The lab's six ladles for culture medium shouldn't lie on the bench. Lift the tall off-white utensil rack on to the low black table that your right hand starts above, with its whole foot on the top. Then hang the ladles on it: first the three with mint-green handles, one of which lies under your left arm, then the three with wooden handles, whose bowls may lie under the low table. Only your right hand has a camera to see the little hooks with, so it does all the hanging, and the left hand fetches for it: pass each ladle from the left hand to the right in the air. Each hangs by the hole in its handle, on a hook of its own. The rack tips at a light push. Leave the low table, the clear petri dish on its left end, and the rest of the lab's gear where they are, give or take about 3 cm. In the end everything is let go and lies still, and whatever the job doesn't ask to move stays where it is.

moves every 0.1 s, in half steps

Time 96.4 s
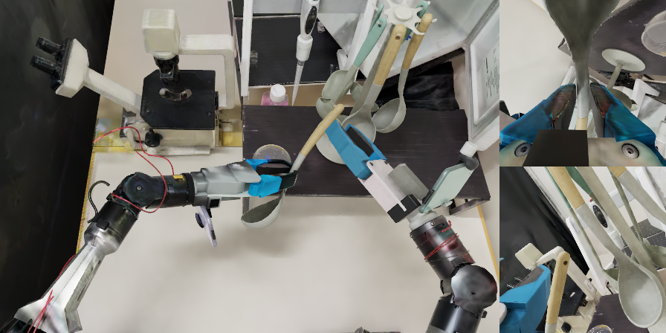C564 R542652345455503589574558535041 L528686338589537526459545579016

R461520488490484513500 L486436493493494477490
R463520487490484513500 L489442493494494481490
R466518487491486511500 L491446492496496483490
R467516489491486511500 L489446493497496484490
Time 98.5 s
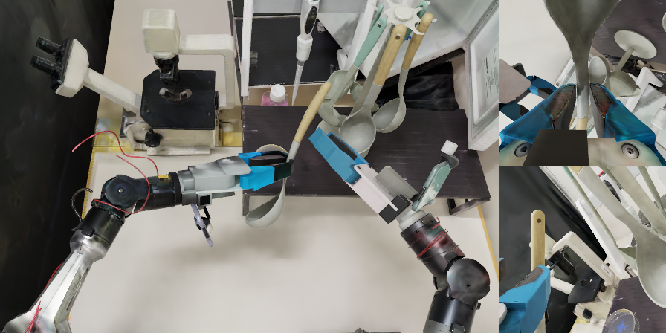C564 R535656343446504584564567537041 L526674338593525528463556574016

R475510545
R474506556
R485502560500506497500
R493496548502506496500
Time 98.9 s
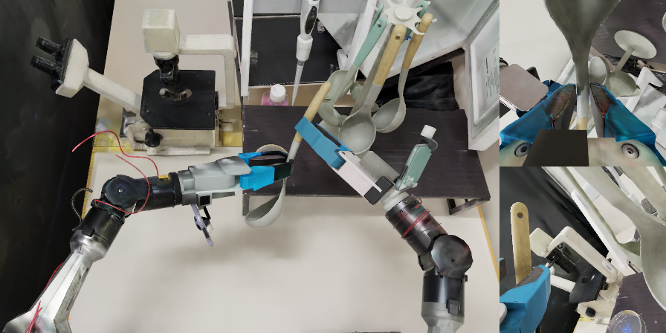C564 R529659350444507582561570536041 L526674338593525528463556574016

R496492535505506496500
R498488520506504495500
R503488510506504495500
R506486508505504496460
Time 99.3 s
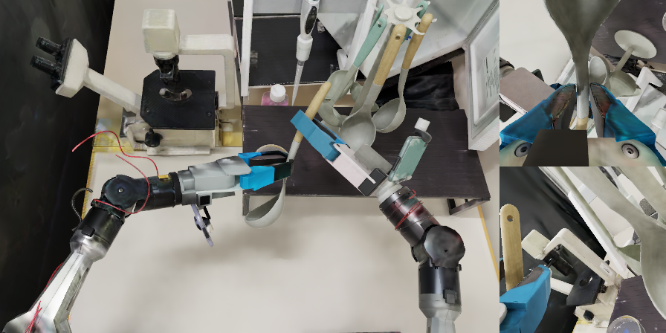C564 R527660354444507583562570535034 L526674338593525528463556574016

R507488505506504498460
R508488506505504496474
R511494507505504496481
R511492507503504497481 L500500500500500500525
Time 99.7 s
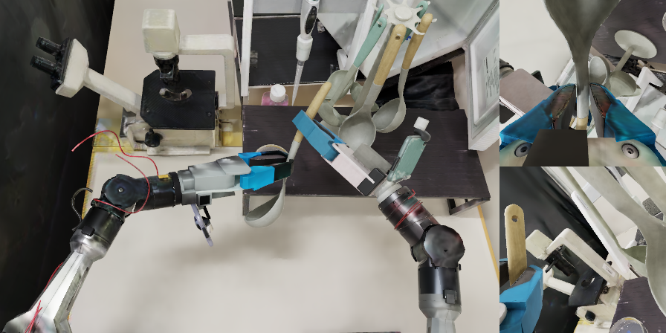C564 R527659353444507582562570536020 L526674338593524528463555574019

R510494505503504497481 L500502500500500500524
R508494504 L483500496500500500518
R502494499 L469500492
R496494495 L448496482
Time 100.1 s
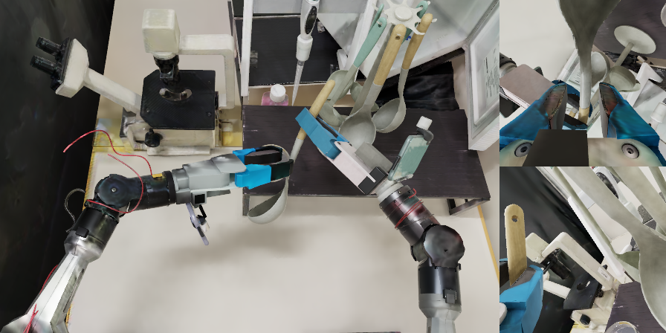C564 R528659355446507584564568536020 L523672338593523529463555575040

R496494495 L434496475
R512484492505502493490 L452506478
R528476492511506485490 L477514483
R545466488516510476490 L495522491
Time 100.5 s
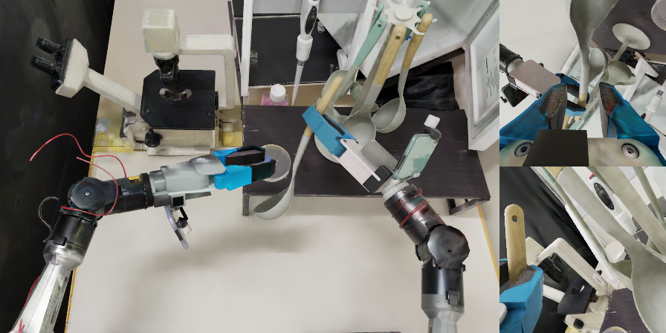C564 R531658356449507586567566535020 L515668336593522530463555575040

R553458482518512469490 L499524493
R556452479520514462490 L500522494
R560452478520516459490 L502522493
R561454479519516458490 L500518494
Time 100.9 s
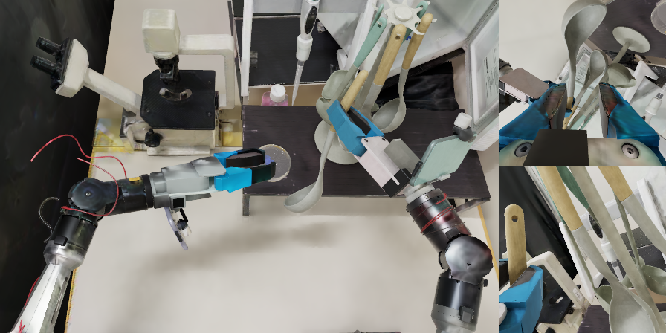C564 R543649354459506591582546534020 L515669335593523529463556575040

R564454483518518456490 L500514497
R564456485516518455490 L500508500
R566458488515518456490
R569460494514520454490
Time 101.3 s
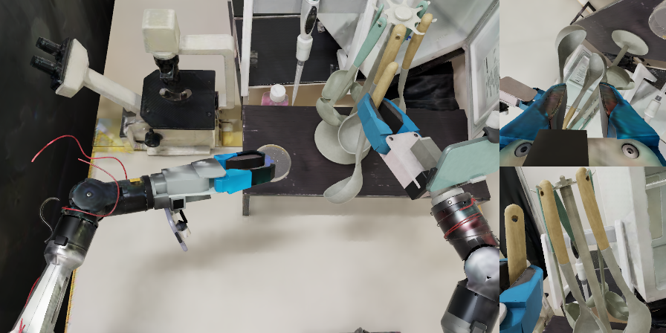C564 R554642353469506595592525529020 L515671335593524528463556574040

R570462499512520456490
R573464506511520457490
R578470512508520457490
R578472518506520458490
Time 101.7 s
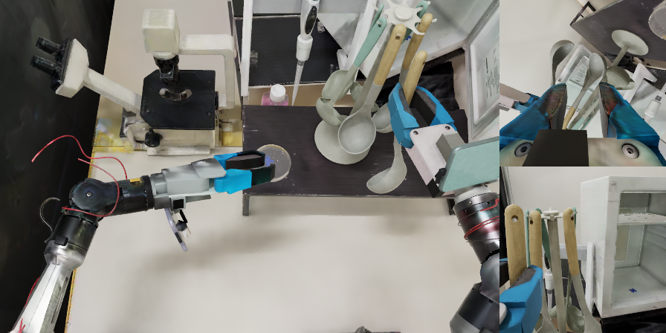C564 R567633353482505598598498518020 L515671335593524528463556574040

R571478519505518462490
R553486516504514473490
R545488516503512476490
R542486519503512479490
